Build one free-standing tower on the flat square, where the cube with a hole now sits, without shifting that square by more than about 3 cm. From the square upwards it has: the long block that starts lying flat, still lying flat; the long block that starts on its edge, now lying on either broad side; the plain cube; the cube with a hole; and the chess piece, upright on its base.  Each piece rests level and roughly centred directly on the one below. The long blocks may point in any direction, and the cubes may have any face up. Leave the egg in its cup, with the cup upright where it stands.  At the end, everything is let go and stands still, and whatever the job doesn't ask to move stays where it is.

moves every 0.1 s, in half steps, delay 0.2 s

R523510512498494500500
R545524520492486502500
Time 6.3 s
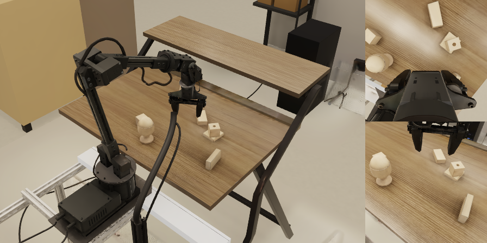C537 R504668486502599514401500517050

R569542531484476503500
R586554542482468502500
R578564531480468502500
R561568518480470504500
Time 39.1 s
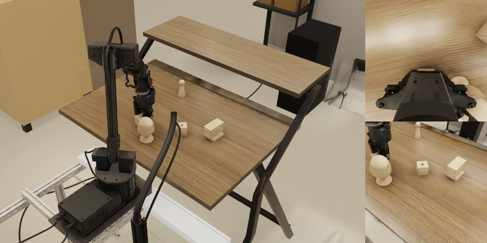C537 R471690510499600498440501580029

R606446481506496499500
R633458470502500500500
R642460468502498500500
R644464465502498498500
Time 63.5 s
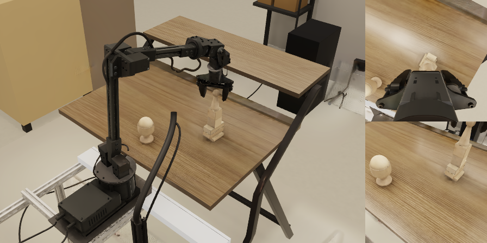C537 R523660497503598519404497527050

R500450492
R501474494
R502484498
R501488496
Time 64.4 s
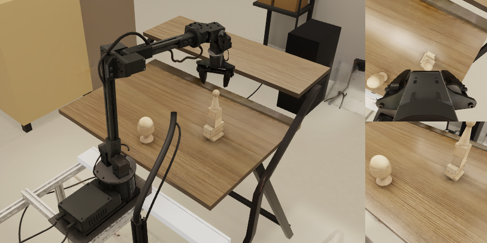C537 R523650497504598521404498527050

hold
hold
hold
hold
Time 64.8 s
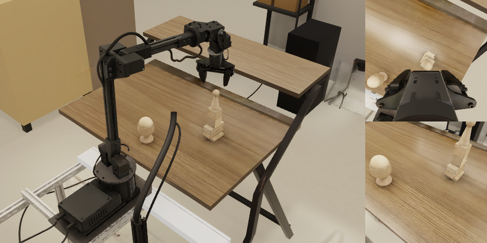C537 R523649496504598521404499527050

hold
hold
hold
hold
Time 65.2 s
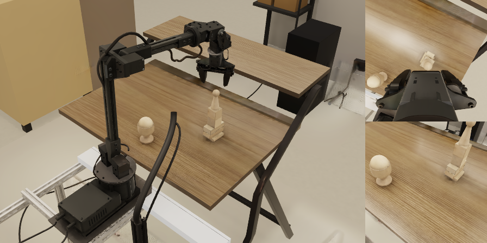C537 R523649496505598521404499527050

hold
hold
hold
hold
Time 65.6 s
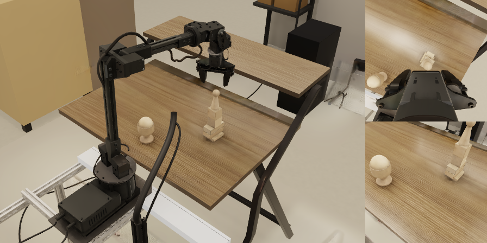C537 R523649496505598521404499527050

hold
hold
hold
hold
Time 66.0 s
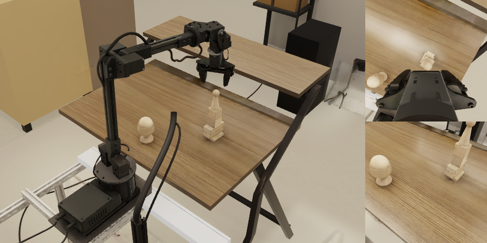C537 R523649496505598521404499527050

done
